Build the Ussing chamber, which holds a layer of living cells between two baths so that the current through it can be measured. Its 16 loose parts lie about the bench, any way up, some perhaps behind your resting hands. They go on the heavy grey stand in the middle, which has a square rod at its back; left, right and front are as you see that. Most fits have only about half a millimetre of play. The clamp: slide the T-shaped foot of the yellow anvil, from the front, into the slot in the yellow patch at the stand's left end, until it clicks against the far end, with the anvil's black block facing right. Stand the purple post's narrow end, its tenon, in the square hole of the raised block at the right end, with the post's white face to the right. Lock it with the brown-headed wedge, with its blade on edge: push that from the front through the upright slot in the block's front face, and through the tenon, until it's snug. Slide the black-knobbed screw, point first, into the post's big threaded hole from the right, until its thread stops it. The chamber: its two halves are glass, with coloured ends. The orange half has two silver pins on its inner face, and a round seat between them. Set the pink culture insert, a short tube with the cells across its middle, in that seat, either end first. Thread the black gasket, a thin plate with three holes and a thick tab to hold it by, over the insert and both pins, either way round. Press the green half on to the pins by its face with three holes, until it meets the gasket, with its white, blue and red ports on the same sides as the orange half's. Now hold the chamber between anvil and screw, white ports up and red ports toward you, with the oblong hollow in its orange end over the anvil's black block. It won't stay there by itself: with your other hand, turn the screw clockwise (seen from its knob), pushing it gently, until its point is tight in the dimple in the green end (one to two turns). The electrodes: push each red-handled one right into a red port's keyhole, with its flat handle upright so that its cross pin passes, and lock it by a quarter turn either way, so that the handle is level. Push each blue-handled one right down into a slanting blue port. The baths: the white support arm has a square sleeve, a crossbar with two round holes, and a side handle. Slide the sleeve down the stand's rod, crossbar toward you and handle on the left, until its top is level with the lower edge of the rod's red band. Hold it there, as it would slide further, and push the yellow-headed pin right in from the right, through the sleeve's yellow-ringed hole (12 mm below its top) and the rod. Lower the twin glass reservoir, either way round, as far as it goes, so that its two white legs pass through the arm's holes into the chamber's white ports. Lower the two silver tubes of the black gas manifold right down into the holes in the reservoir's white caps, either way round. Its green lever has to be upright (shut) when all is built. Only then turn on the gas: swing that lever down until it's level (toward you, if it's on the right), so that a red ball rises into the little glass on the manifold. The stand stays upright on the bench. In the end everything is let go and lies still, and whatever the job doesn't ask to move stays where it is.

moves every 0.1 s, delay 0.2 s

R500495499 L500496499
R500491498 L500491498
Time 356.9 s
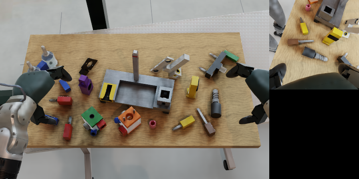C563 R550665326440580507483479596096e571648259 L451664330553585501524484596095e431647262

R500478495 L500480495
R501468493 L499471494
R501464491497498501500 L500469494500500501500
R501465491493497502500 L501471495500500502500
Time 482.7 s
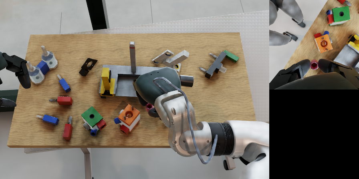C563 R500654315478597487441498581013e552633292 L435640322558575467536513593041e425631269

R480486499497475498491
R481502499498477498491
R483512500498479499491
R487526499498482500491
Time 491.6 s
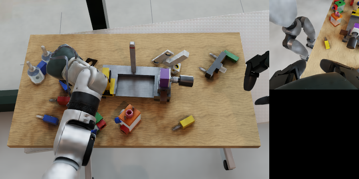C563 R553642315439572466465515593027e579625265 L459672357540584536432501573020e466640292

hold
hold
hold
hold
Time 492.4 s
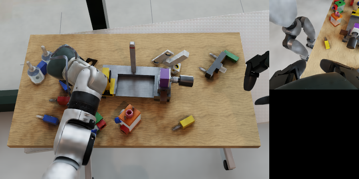C563 R553642315439572466465515593027e579625265 L459672357541584536432502573002e466640292

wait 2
L500496499
L500492499
L500486499
L500482500
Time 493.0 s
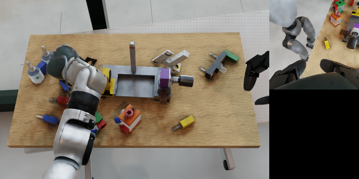C563 R553642315439572466465515593027e579625265 L459672356541584536432503573002e465640293

L501486501
L501491501
L501495501
L501495502
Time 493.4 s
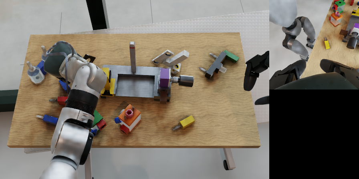C563 R553642315439572466465515593027e579625265 L458668356541584535431503573002e464639293

L501497501
L500497501
L500497501
L501498501
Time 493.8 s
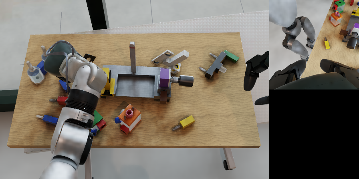C563 R553642315439572466465515593027e579625265 L458668356541584535431502573002e464639293

L501498501
hold
hold
hold
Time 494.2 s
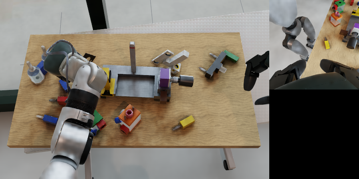C563 R553642315439572466465515593027e579625265 L458667357541584536432502573002e464640293

hold
L501497499503501500500
L501493498506503500500
L506484493513507500500
L509477488519510500500
L517468482526514500500
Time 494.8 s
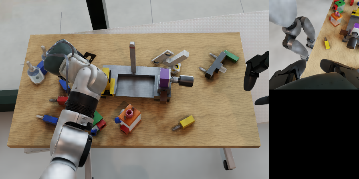C563 R553642315439571466465515593027e579625265 L459665356542582540434497575002e462643290

L523462478530516499500
R498500500505499502493 L526460473532517499500
R496499499509499503493 L526460471533517499500
R486494496520498507500 L528461470533517499500
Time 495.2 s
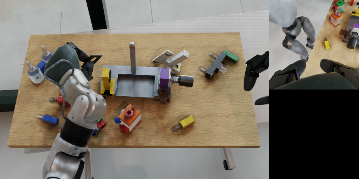C563 R553642315439572467466514593027e579626263 L466655349551566555448472581002e458653280

R477488495528497511500 L528462469533518499500
R468482493535497513500 L528465468533518500500
R463477493538497514500 L530467467532518499500
R461476491539497513500 L531469467532518498500
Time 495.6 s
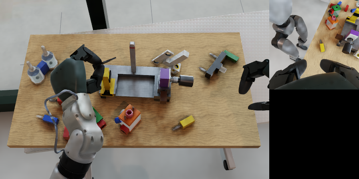C563 R547642314431571484465486593025e579631256 L476642339563542565465441572002e457661268

R461477491539498512500 L530472467531519498500
R460481490538499510500 L528476467531519499500
R459483489537498510500 L527479468530519498500
R456486489536497510500 L525485470529518498500
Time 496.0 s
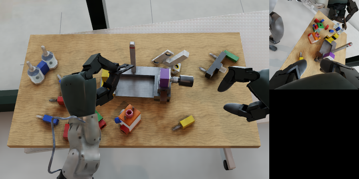C563 R534635312419557513471441575025e575642250 L486630328577516561478416550002e455663261

R455488490535497511500 L522492473527517498500
R455491491534497511500 L517500479523515498500
R456493491533497510500 L512504485520514498500
R462497494528497508500 L505508492513510498500
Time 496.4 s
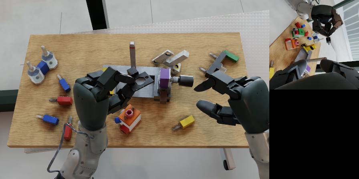C563 R518628310411530534484409538025e566653251 L496624317590494544485403517002e452662261

R467501496524497506500 L501510496508506499500
R474503498514497503500 L498508499503502499500
R479505499506497501500 L497505501
R486503498 L496503502
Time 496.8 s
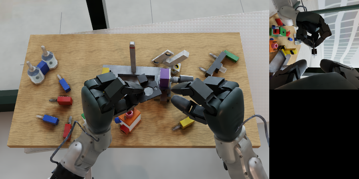C563 R509627311409514539491401513025e559658254 L498626315593489535486401506002e451661263

R491502497 L496503502
R494501496 L496503502
R494501496 L496503502
R494500496 L496503502
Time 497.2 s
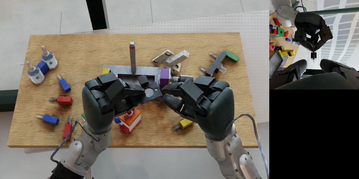C563 R507628312409514539491401513025e558659255 L498626315593489535486401506002e450661263

R494501496 L497502502
R496500496 L498501501
R497500497
R498499498
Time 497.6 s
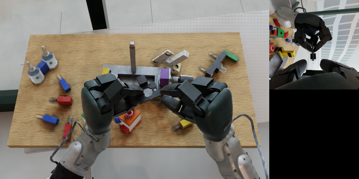C563 R506628311408514538491401513025e558659255 L497626316593489536486401506002e450661263

hold
hold
hold
hold
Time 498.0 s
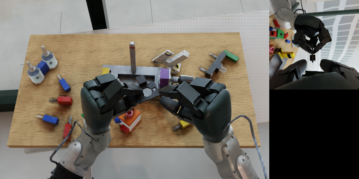C563 R506628311408513537491401512025e557660255 L497627316593489536485401507002e450661262

R497501500501500498500
R494502499502500496500
R495502499502500496500
R494501501
R493500502
R492501503
